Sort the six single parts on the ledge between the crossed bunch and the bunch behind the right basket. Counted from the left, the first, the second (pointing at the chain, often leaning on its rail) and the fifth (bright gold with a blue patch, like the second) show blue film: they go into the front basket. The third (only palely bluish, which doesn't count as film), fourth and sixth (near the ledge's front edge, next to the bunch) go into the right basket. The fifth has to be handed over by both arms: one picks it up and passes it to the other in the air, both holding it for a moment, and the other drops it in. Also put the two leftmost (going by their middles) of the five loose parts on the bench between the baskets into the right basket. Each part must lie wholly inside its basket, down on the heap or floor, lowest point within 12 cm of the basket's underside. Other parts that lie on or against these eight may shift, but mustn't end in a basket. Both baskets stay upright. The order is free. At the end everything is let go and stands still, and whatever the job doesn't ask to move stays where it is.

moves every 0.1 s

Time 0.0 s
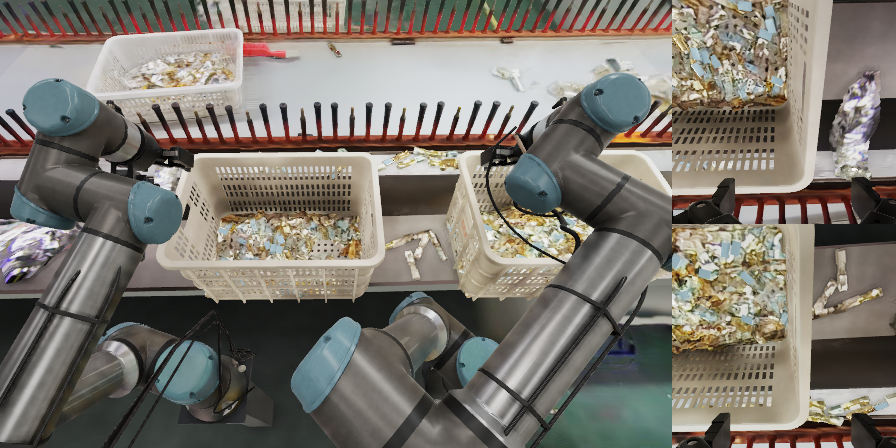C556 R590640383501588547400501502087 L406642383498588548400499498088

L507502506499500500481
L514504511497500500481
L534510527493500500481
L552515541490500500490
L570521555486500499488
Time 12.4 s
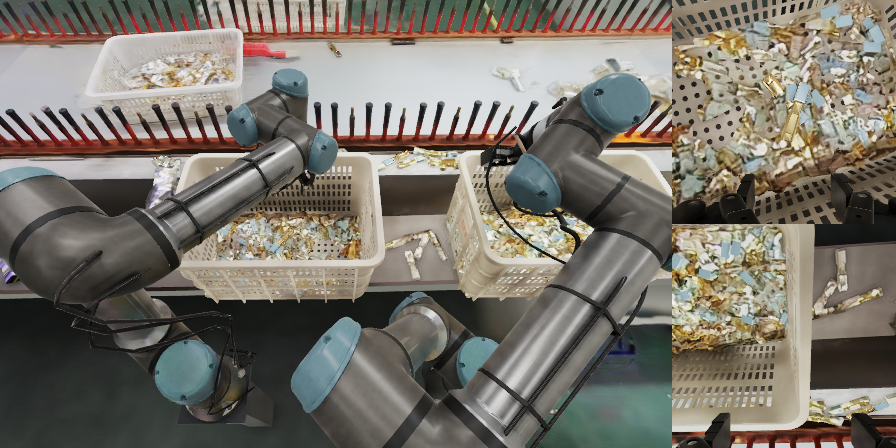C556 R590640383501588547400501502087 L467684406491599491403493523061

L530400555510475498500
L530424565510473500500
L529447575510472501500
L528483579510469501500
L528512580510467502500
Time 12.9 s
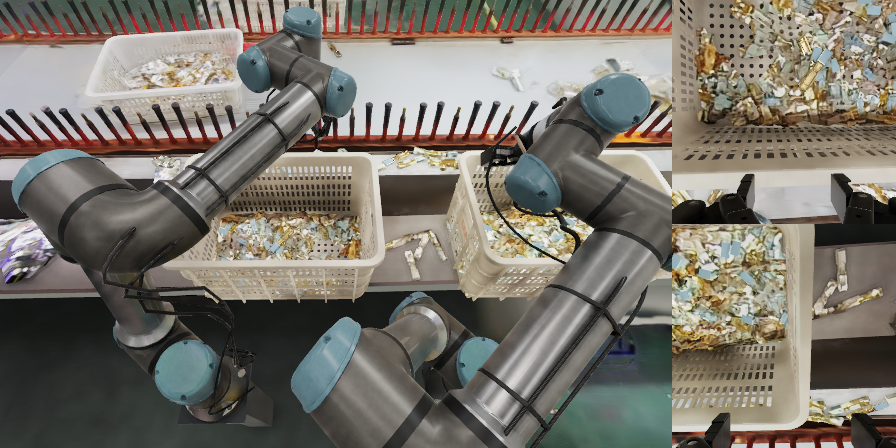C556 R590640383501588547400501502087 L476663426492600499400492494061

L527542568511465501500
L526563556511463500500
L521563539509468499500
L516557525507474499500
L511540514505482499500
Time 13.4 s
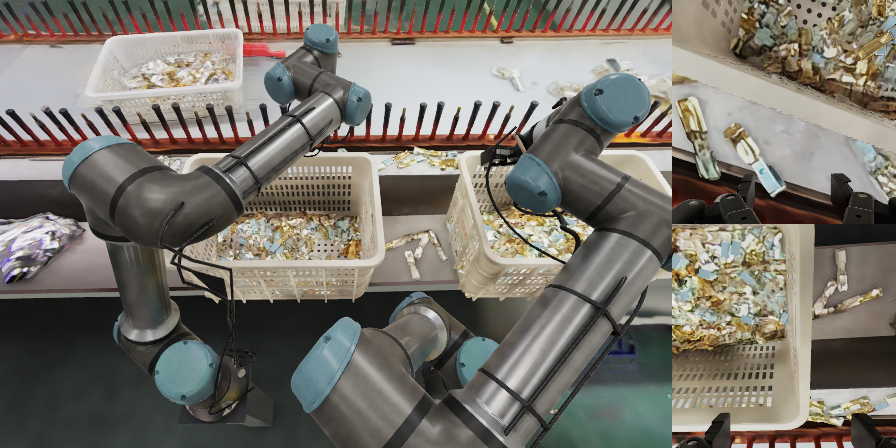C556 R590640383501588547400501502087 L483679442491599506408494461061

L506525508503489500500
L503514504502494500500
L501507502
L500504501
L500502501
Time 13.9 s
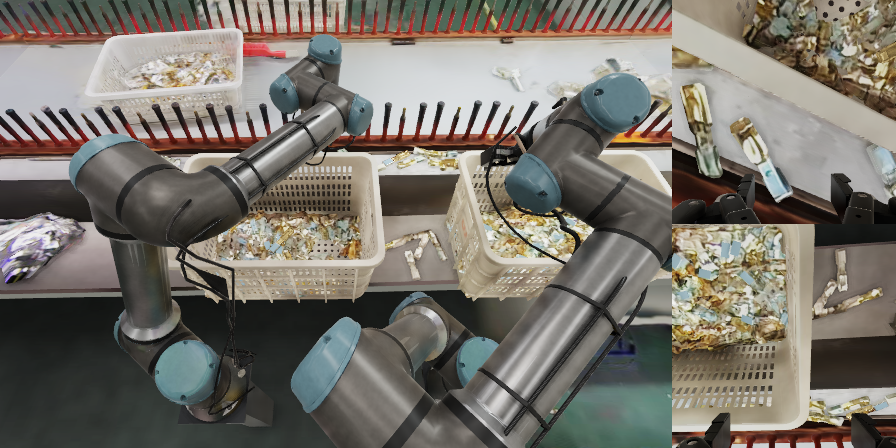C556 R590640383501588547400501502087 L484683443491599508411495454061

hold
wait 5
L501504501500498500500
L503510502501496500500
L505521505502491499500
L508531507503487499500
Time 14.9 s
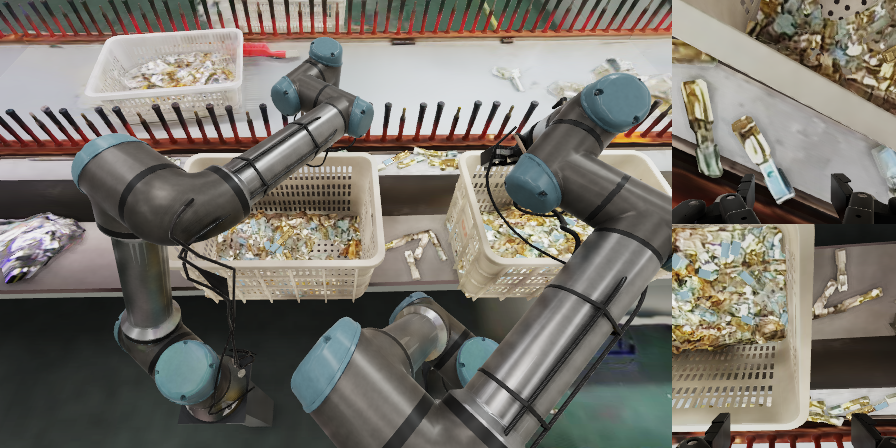C556 R590640383501588547400501502087 L485686444491599508413496451061

L508537507504486498500
L508538507504485498500
L507533505504488499500
L505527504503490499500
L504519502502493500500
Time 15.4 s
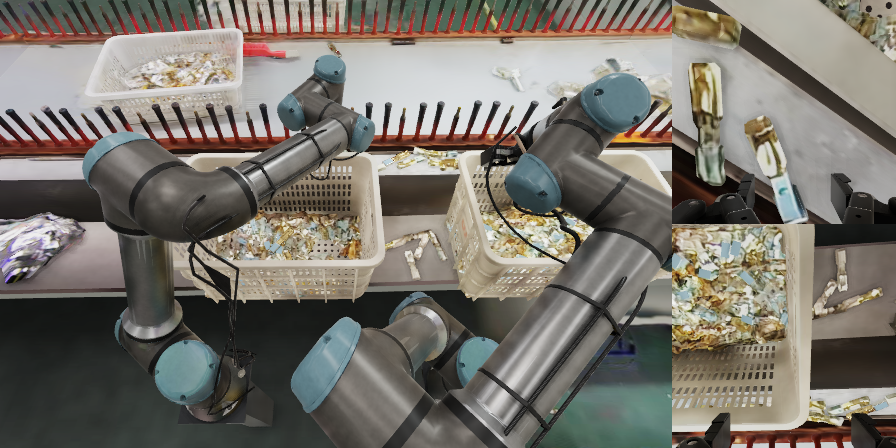C556 R590640383501588547400501502087 L487696446491599511420499440061

L502514501501495500500
L501509500501497500490
L501505500500498500490
L500503500500499500490
hold
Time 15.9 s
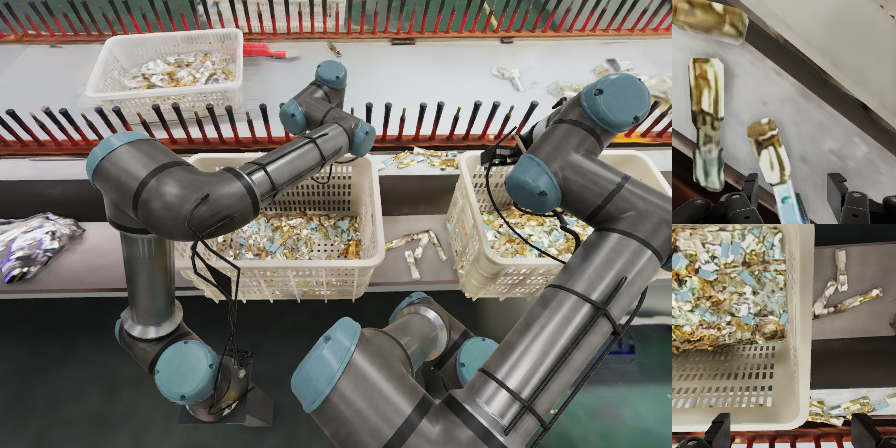C556 R590640383501588547400501502087 L487698446490599511422499437053

L500501500500500500495
hold
hold
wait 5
L500499500500500500488
L500499500500500500488
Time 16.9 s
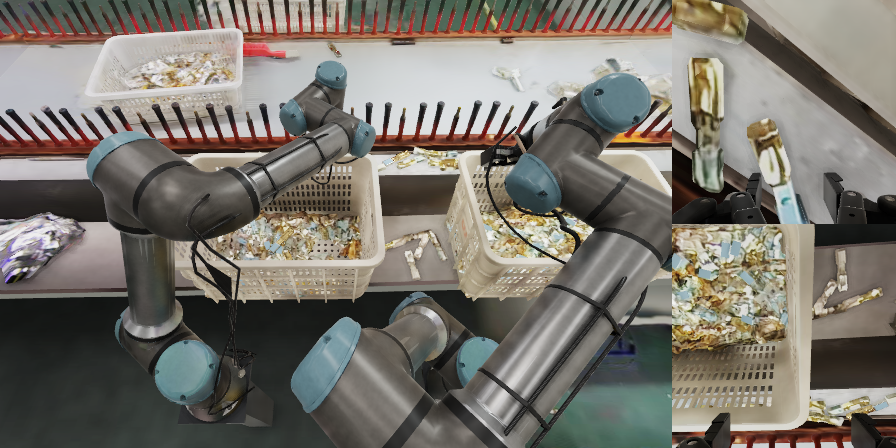C556 R590640383501588547400501502087 L487698446490599511422499437051

L500499500500500500460
L500499500500500500460
L500499500500500500460
L500499500500500500461
L499495499500499499470
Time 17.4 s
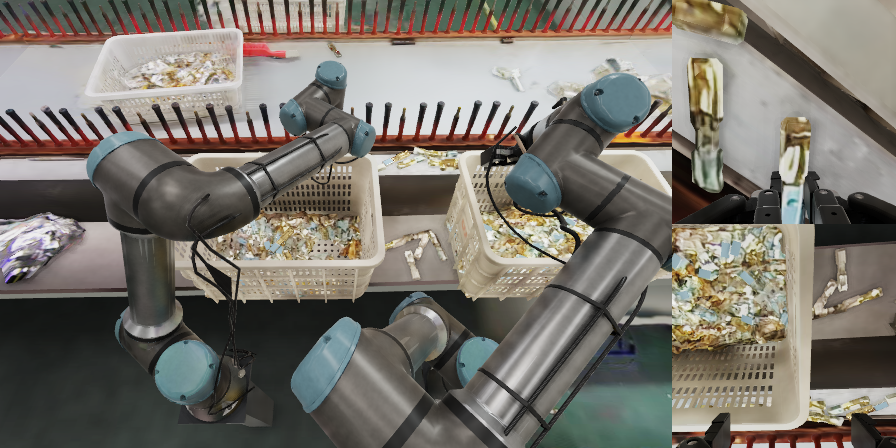C556 R590640383501588547400501502087 L487698446490599511422499437020

L498491497500498499481
L495478495499496499481
L491465493499493498481
L490462494499493498490
L489463495499493498490
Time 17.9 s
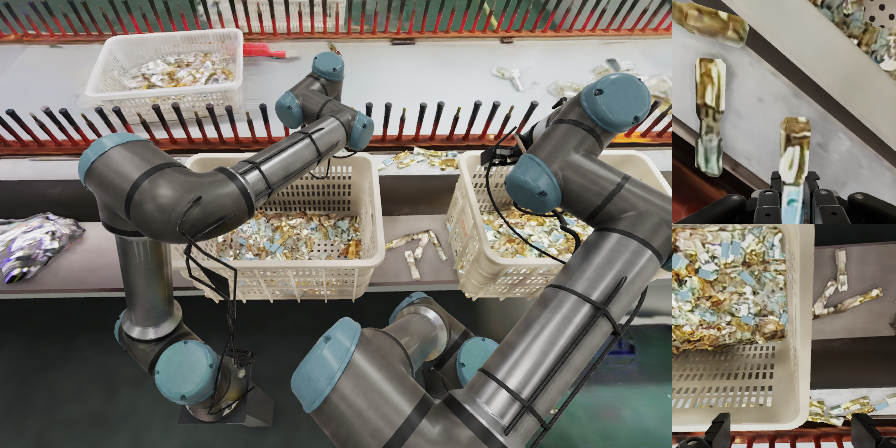C556 R590640383501588547400501502087 L486692445491599510425500434020

L492473497499495499490
L494483498500497499490
L497490499
L498495500
L499497500
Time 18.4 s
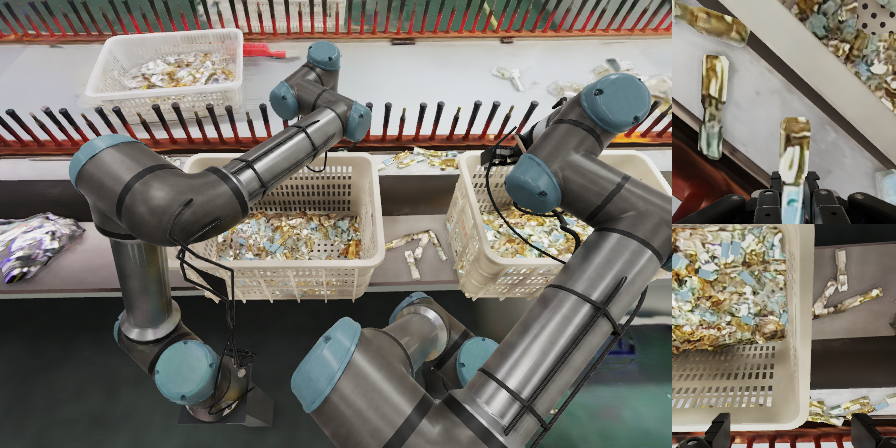C556 R590640383501588547400501502087 L484687444492599509427500432020

hold
hold
hold
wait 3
L499496500499499500490
L497491499499498500490
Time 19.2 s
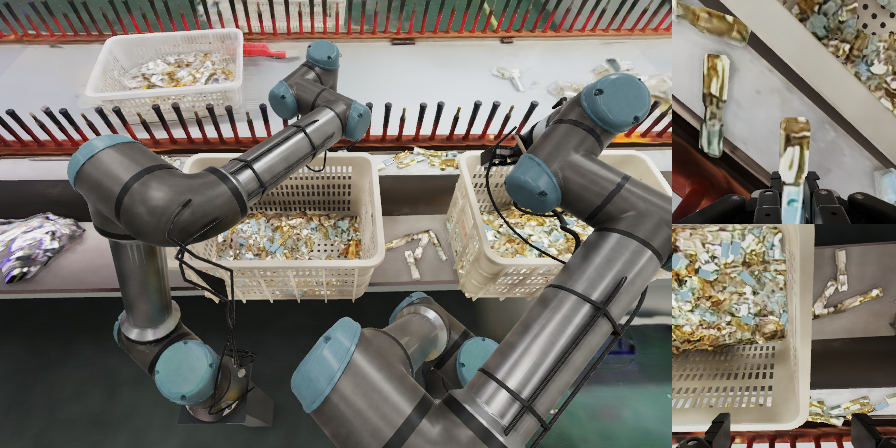C556 R590640383501588547400501502087 L484686444492599509428500431020

L492475500499494499490
L488461502499491499490
L480442502499487498490
L474429502499484498490
L467430482499485498490
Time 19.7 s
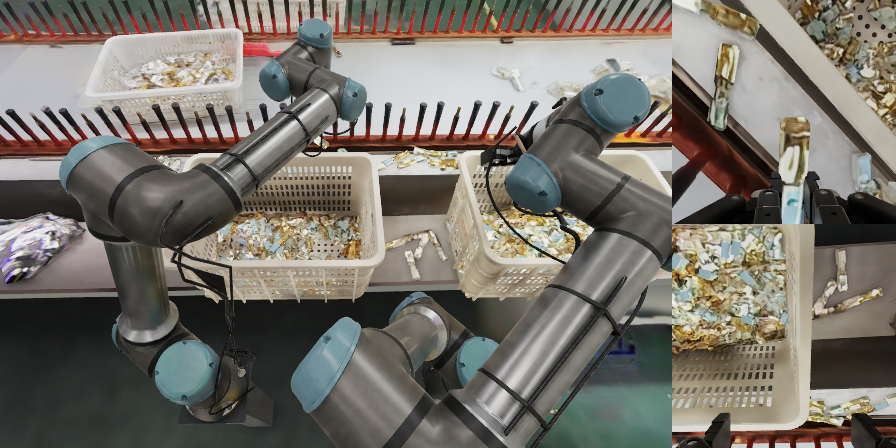C556 R590640383501588547400501502087 L479673444492599507435501424020

L463434463500487499490
L459450435500491501490
L456465414501494502490
L454489404500499503490
L454508400500502503490
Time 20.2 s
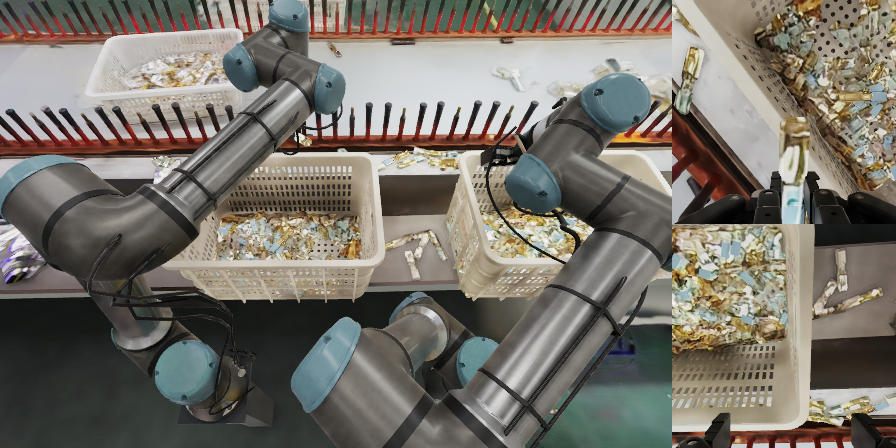C556 R590640383501588547400501502087 L468659425491599507442501418020

L454538415499506502490
L455563431498510501490
L456585450497513500490
L457599464496515500490
L458607473496516499490
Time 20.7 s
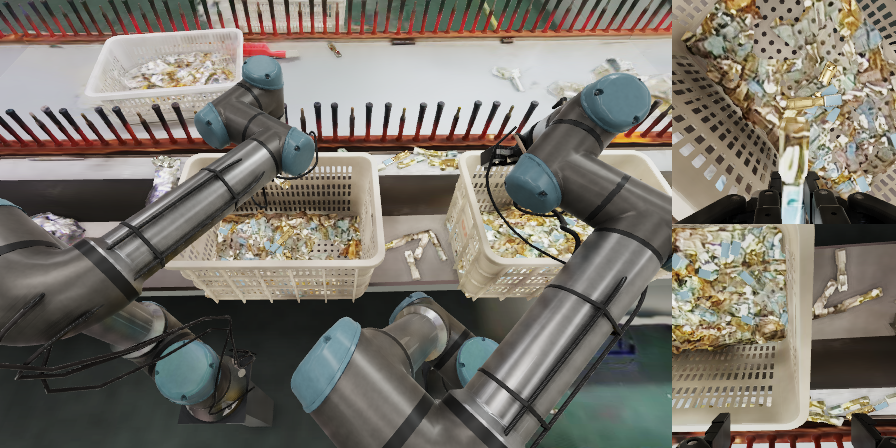C556 R590640383501588547400501502087 L455677406491599506434498425020

L459611478495517498490
L460611482496517498490
L461609483496517498490
L465597486496515498490
L470584488496513498490
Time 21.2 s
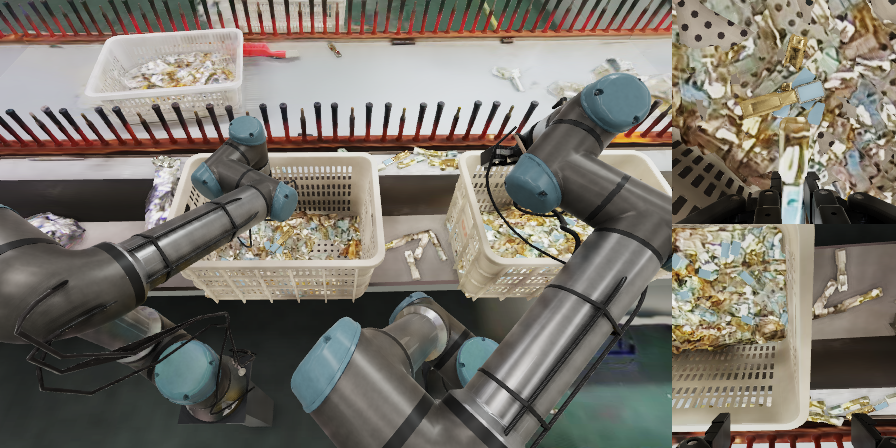C556 R590640383501588547400501502087 L443709400494600503422497437020

L477564490497510499490
L483548492498507499490
L488533495499505499490
L492522496499503500490
L495513498499502500526
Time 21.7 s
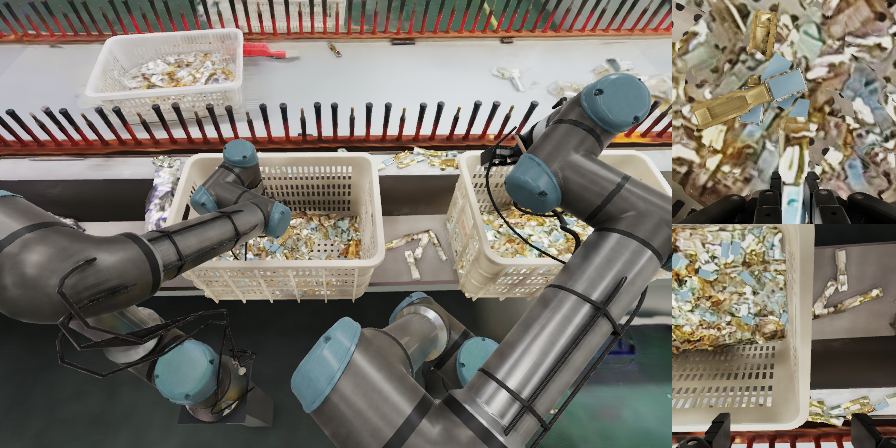C556 R590640383501588547400501502087 L438723398496600502418497443020

L497508498499501500526
L499505499499501500526
L499503499499500500526
L500502499500500500524
L500502499500500500508
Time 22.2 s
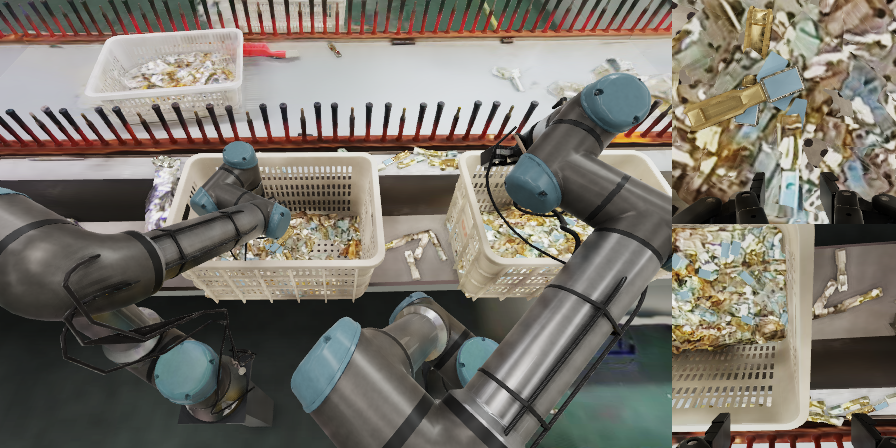C556 R590640383501588547400501502087 L438725398496600501418497443045

hold
hold
hold
hold
hold
R495503504499502501460 L500493500
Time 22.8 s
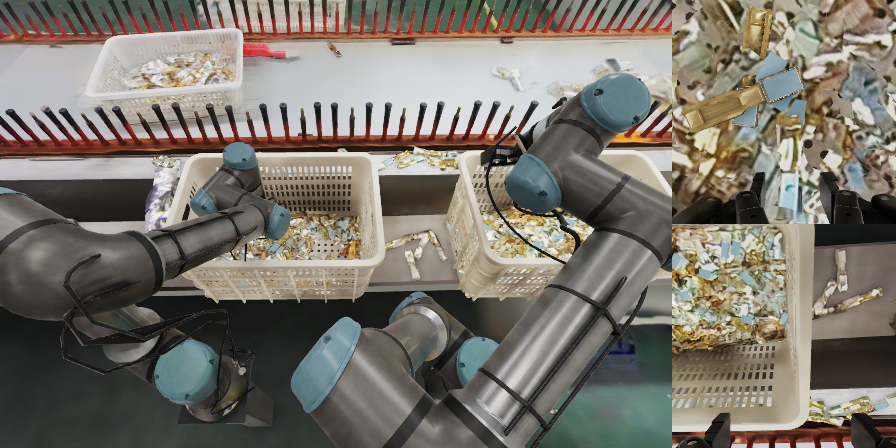C556 R590640383501588547400501502087 L438725398496600501418497443045

R491506507498503502460 L500486499501500499500
R477518519495509506460 L500464496502500497500
R465529530492514510490 L500442494503500494500
R450542543489520513468 L500420491504500492500
R438551553486525515482 L499404488505500490500
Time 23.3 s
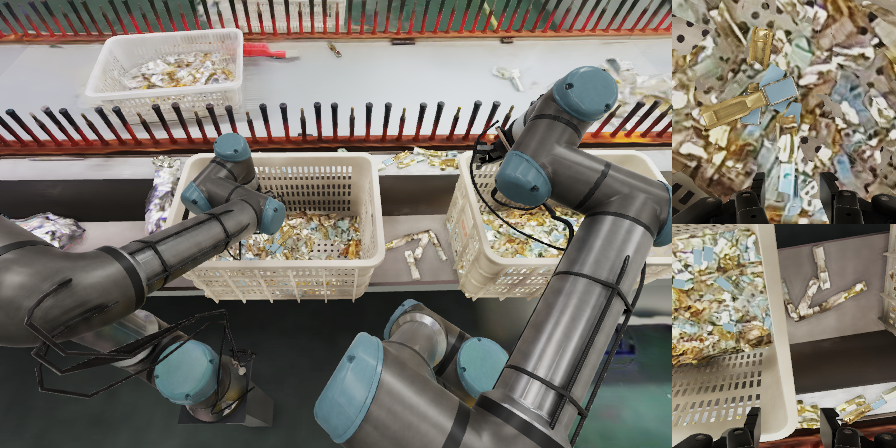C556 R582646390500591542401494512047 L438713396499600503418501443045

R430558559484529516495 L499394486505500489500
R425561563482531516495 L498388485506500489500
R423563565481533515500 L498385484506501489500
R422564565480534514500 L498383484506501488500
R425562563481533512500 L498388484506501489500
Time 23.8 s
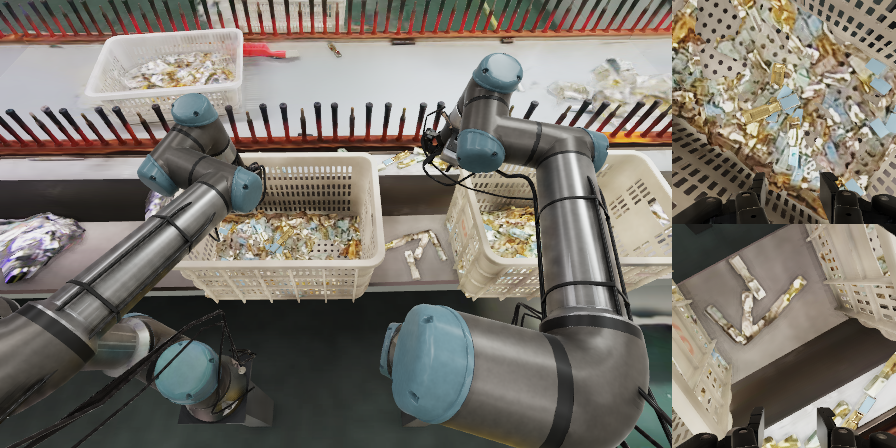C556 R560664408494597524412484545042 L438680393511599509418514444045

R428561560481532510500 L498392485505500489500
R441550548485526508500 L498412487504500491500
R453540538488520505500 L498430489504500493500
R469527525492513503500 L499454493503500495500
R481516515495508502500 L499472495502500497500
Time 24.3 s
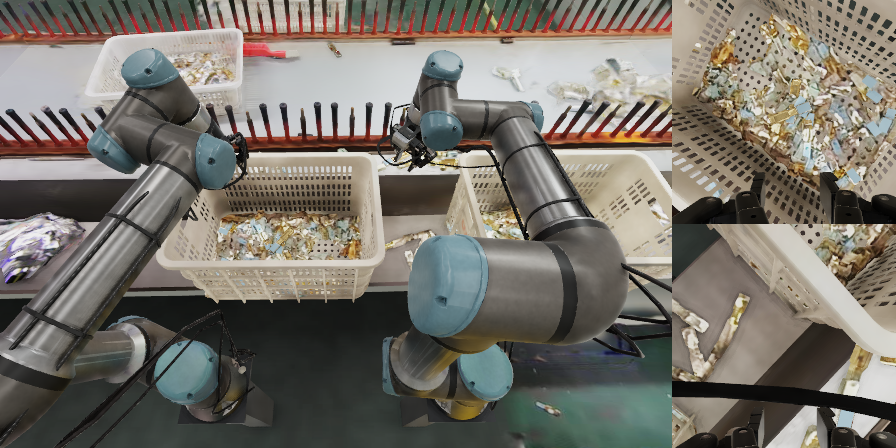C556 R543678422492599511428486568042 L438656389519597514420524445045

R490509508497504501500 L499485497
R495504504 L499492499
R497502502 L499495499
L499497500
L500498500
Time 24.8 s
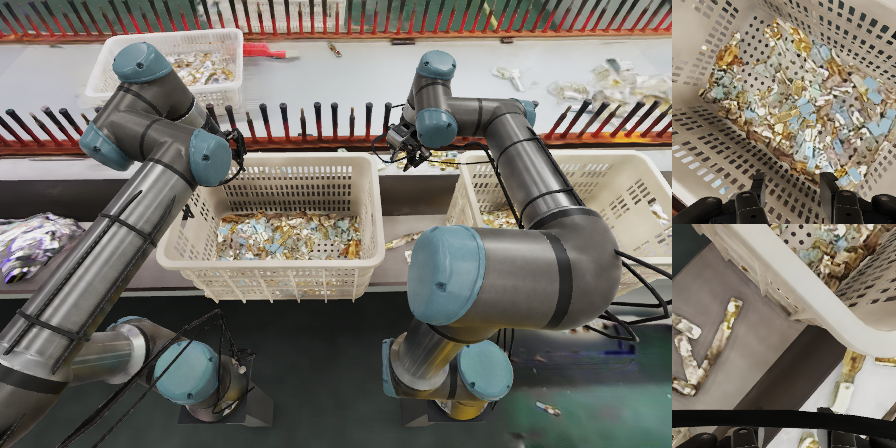C556 R541680423491599509430487570042 L438653389520597514420525445045

hold
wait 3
R495504504499503501500
R490509510497506501500
R474523522493514503500
R461535534488520504500
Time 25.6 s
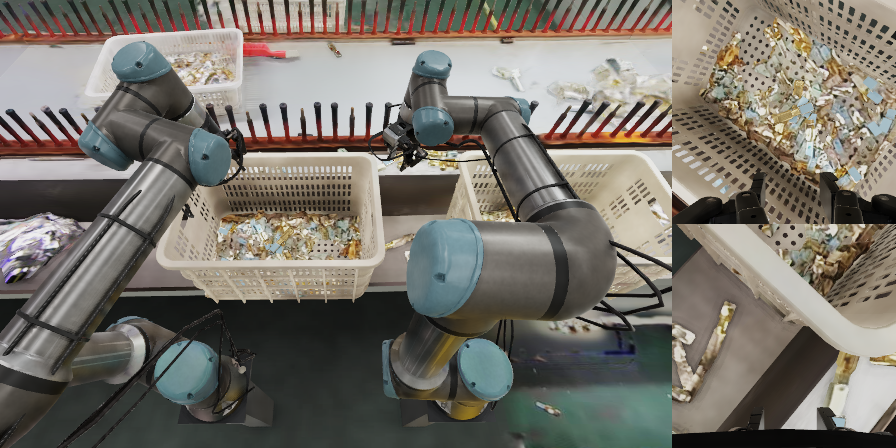C556 R539682426490599507434488574042 L438653389520597514420525445045

R456543534486523505500
R456547532485523504500
R465542523487519503500
R473536515490516502500
R482526509493511501500
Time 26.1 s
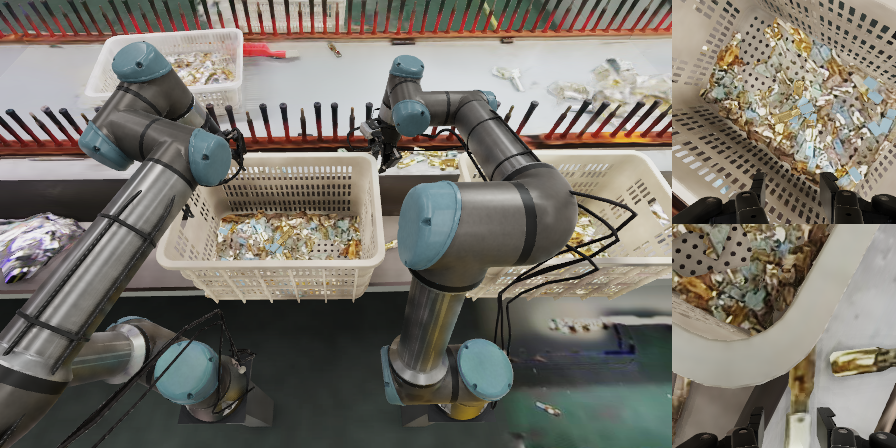C556 R527694434487599496452497587042 L438653389520597514420525445045

R489518505495507501500
R493511503497504501460
R496506501498502500460
R498503501499501500460
hold
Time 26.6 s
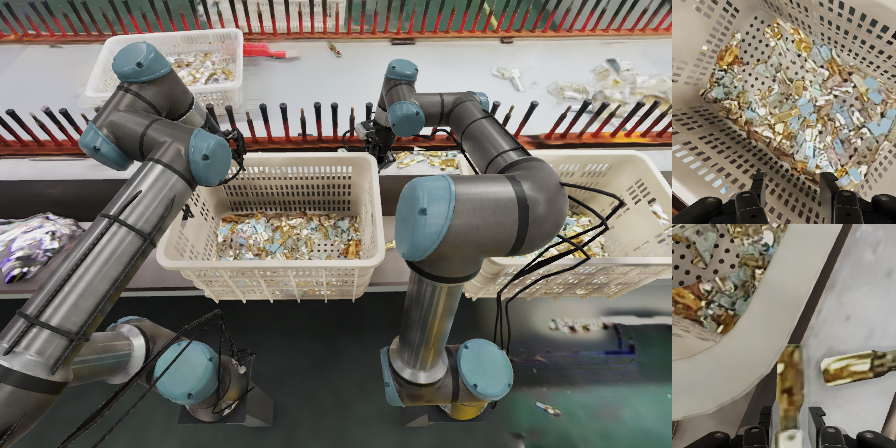C556 R525698435486599493456500590024 L438653389520597514420525445045

R498498501500502500470
R497494502501504500481
R494484504502508500481
R491475506504512500481
R496467506505514500490
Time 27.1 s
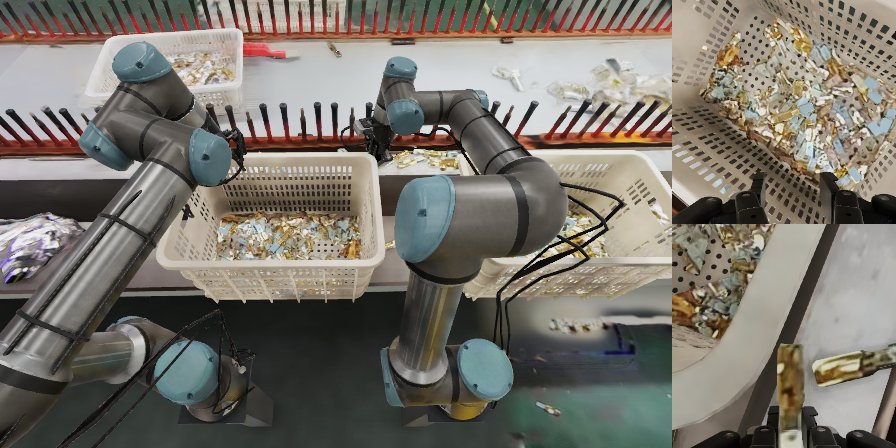C556 R523695435486599495461499592019 L438653389520597514420525445045

R502463505505515500490
R507467503505512500490
R510473502504509500490
R509482500503505500490
R506488500502503500490
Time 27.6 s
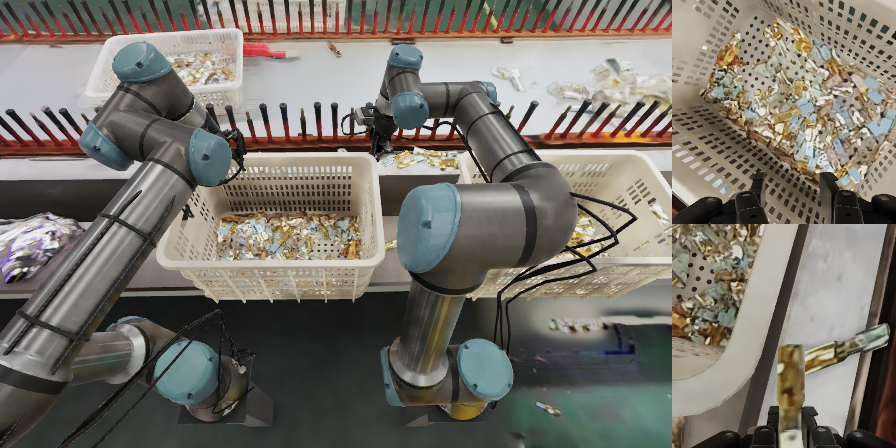C556 R525687436486599501472495596019 L438653389520597514420525445045

R504493500
R502496500
R502498500
R501498500
R501498499
hold
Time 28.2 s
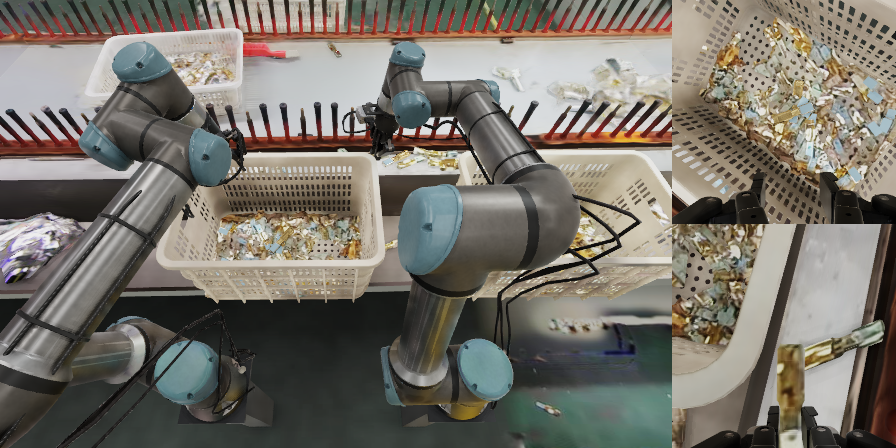C556 R525685437486599502473494596019 L438653389520597514420525445045

hold
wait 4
R503497501500501500490
R507494501501502501490
R519484500502503501490
R531475499502504501490
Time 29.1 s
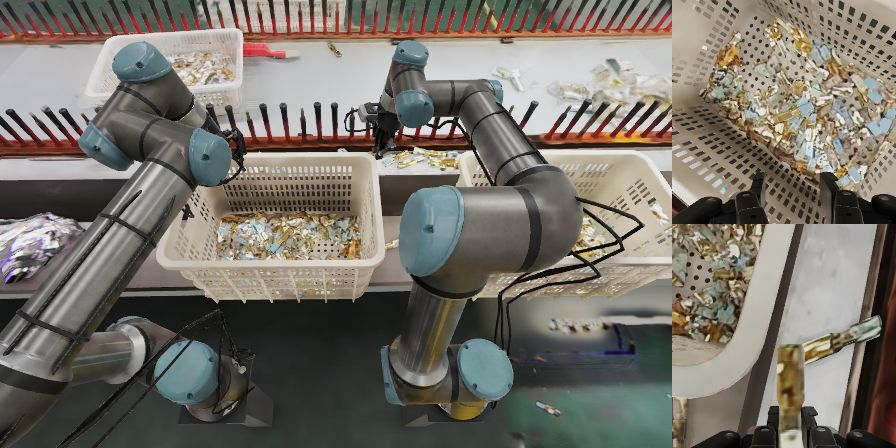C556 R527684437485599503474493596019 L438653389520597514420525445045

R546467495502502501490
R558461493501499501490
R574454485500494501490
R587451478499489502490
R596451469498484502490
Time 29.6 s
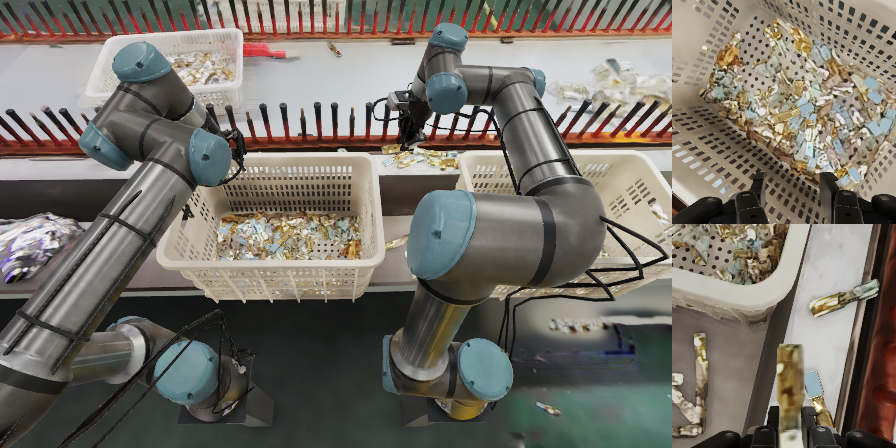C556 R546672434484599503471493596019 L438653389520597514420525445045

R602453463498481502490
R606458459497479503490
R608463457497478504490
R610475454497477505490
R612485452497476505490
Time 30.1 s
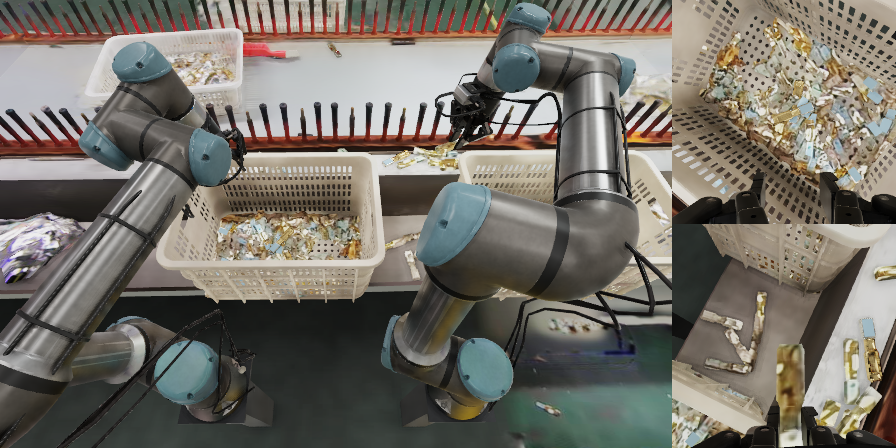C556 R579660423481598496452494587019 L438653389520597514420525445045

R602510453497476504490
R592531454498477503490
R570561457499481501490
R550586460500483499490
R534602464501486497490
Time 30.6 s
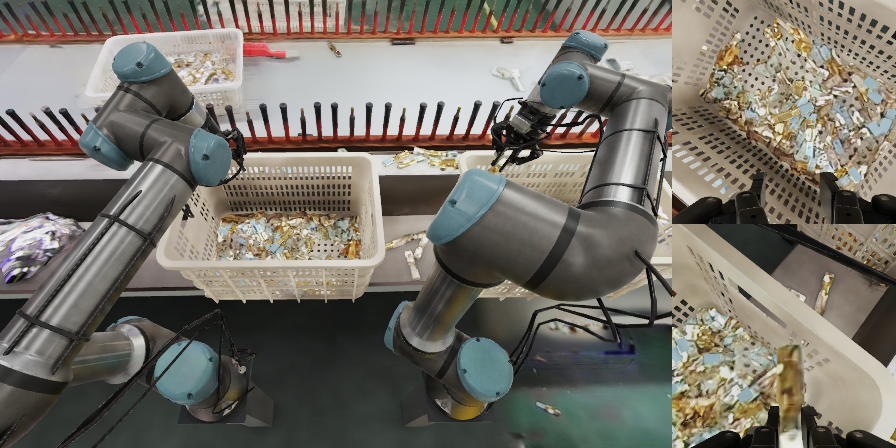C556 R604672410481598490434494575019 L438653389520597514420525445045

R522612466501488496490
R515616468501489495490
R511617469501490495490
R508604473501491495490
R506592476501492496490
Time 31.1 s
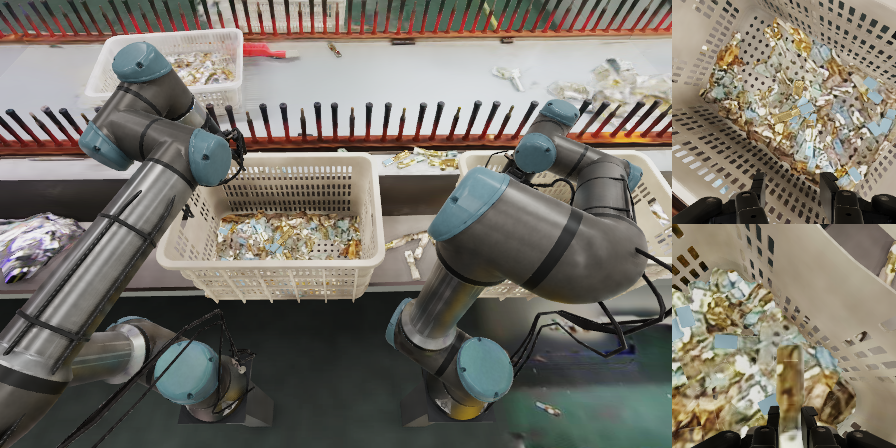C556 R610706401487599490425497567019 L438653389520597514420525445045

R504571481501494497490
R503554486501495498490
R502536490500497499490
R501524494
R501514496500499500526
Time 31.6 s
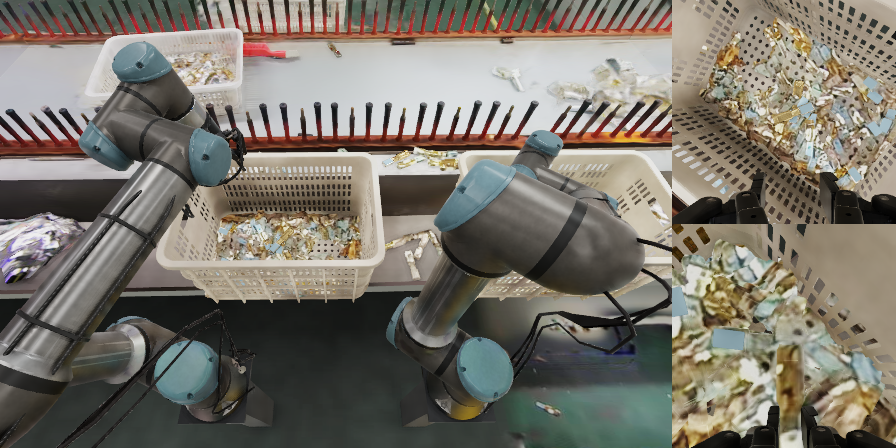C556 R611721397489599490422498563019 L438653389520597514420525445045

R500509498500499500526
R500505499500500500526
R500503500500500500526
R500502500500500500519
hold
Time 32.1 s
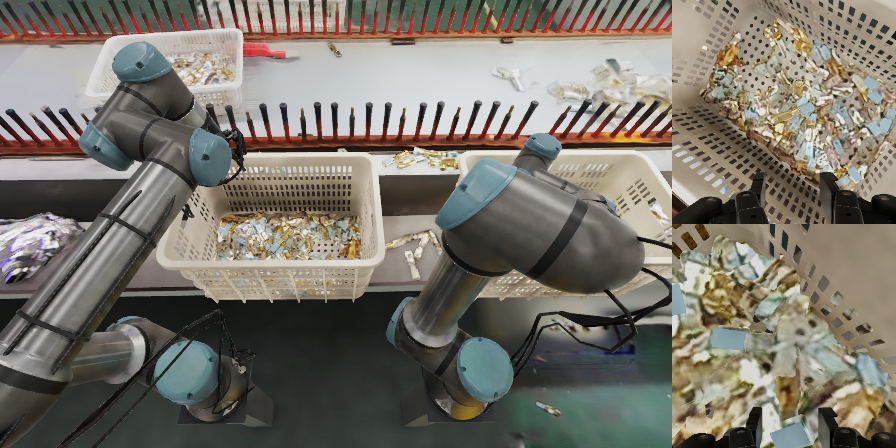C556 R611723397490599490422498563045 L438653389520597514420525445045

hold
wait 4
R499493501500501499494
R498486503500501499494
R493462509501504498493
R489440516502506496490
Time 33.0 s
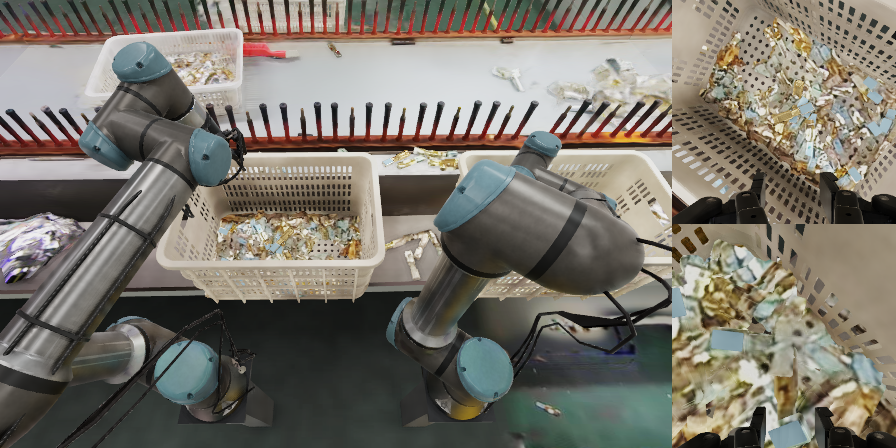C556 R610720397490599490423499564039 L438653389520597514420525445045

R484417522503509495500
R481401526504511494500
R478390528505513494500
R476384530505513493500
R472382531506514493500
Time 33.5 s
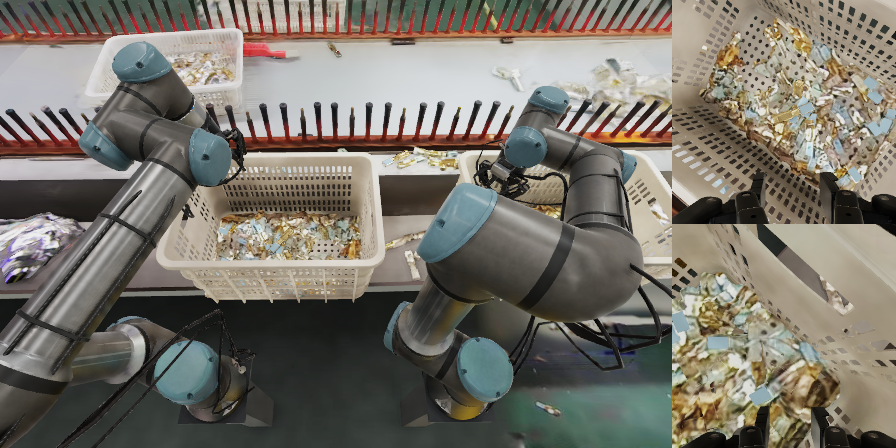C556 R605691405495600495431500572034 L438653389520597514420525445045

R469381533506514493500
R455397537506513492500
R443413541505512492500
R424441548504511491500
R409465553504510490500
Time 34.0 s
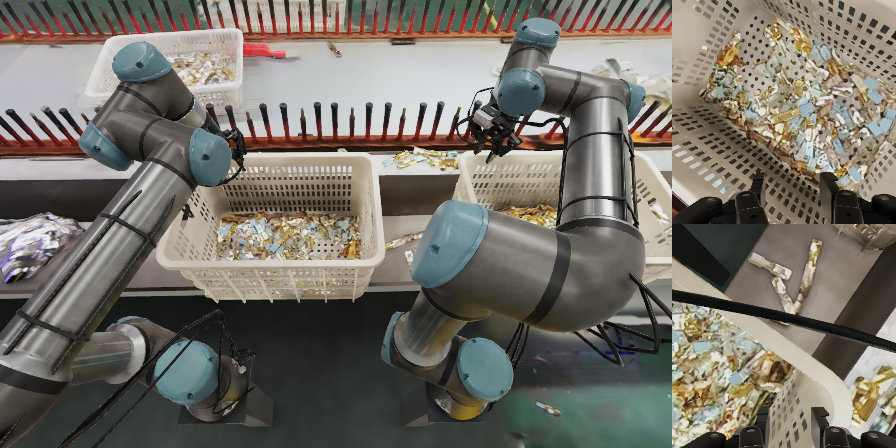C556 R590663417503600501441501581034 L438653389520597514420525445045

R407499557504509490500
R410526559504507490500
R427552556505505491500
R442570553505503492500
R460567541505502494500
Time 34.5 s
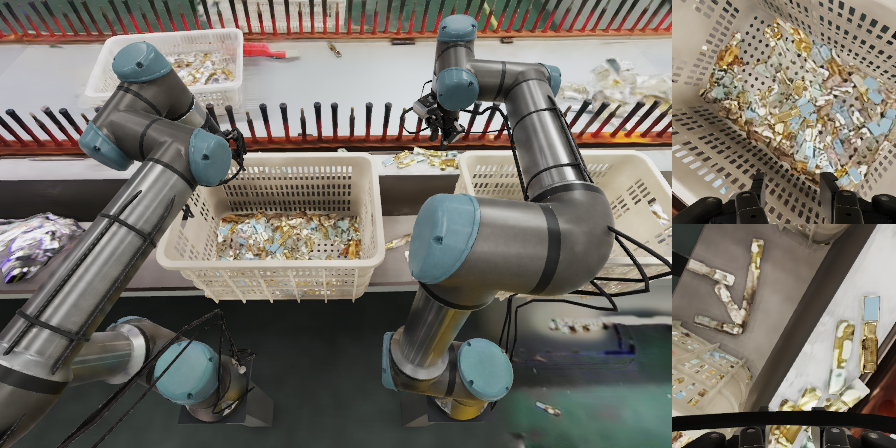C556 R566671434513599504447503585034 L438653389520597514420525445045

R473560531503501496500
R483541519502501498500
R490525511
R495514506
R497507503
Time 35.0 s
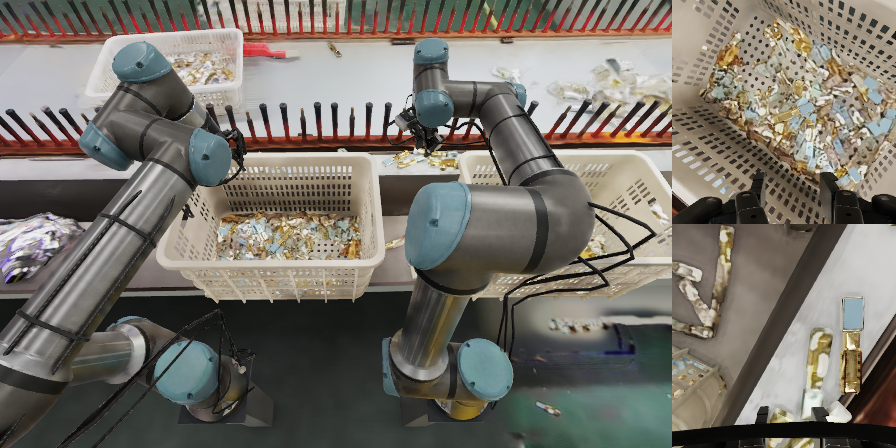C556 R561683440515599506448503585034 L438653389520597514420525445045

R499503501
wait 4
R499499501
R498500502
R495502505500501502500
R493504508500501503500
R491512510500502504500
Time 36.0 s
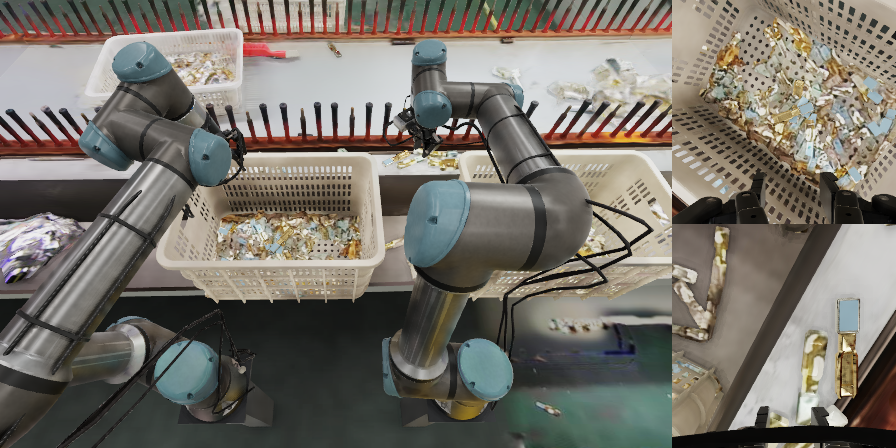C556 R560684441515599506449502586034 L438653389520597514420525445045

R489519512500502505500
R491527510500502504500
R493532508501501503500
R496533505
R498531503
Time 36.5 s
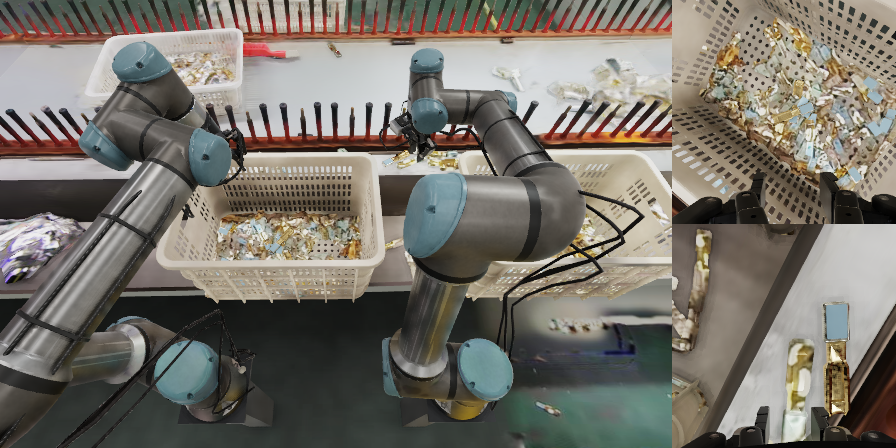C556 R557692444511599506450500586034 L438653389520597514420525445045

R499524501
R499519501
R500513500
R500509500
R500505500500500500466
